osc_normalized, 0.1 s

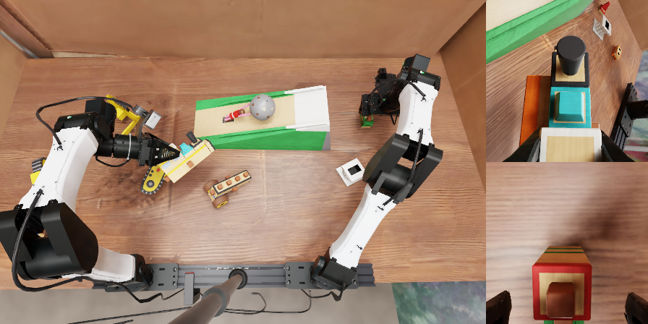R 498 -461 59, 26 -1 -96, -1 -100 0, 71. L 311 145 189, 7 -87 -49, -53 -45 72, 31. Camera 53 -33 850, 33 0 -95, -1 -100 0

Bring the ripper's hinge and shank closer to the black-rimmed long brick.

[0.002, 0.003, -0.021, 0.002, 0.004, 0.000, -0.64, 0.000, 0.000, 0.000, 0.000, 0.000, 0.000, 1.00]
